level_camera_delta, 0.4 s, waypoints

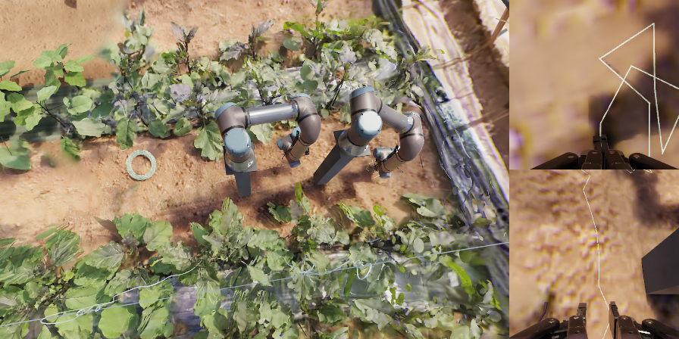R 399 1848 729, 38 92 -5, 13 -11 -99, 27. L 1011 2011 686, 2 100 6, -99 1 14, 1. Camera 2102, 0 95 30, 100 0 0

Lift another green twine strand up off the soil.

R500500500500500500499 L501495499502500500499
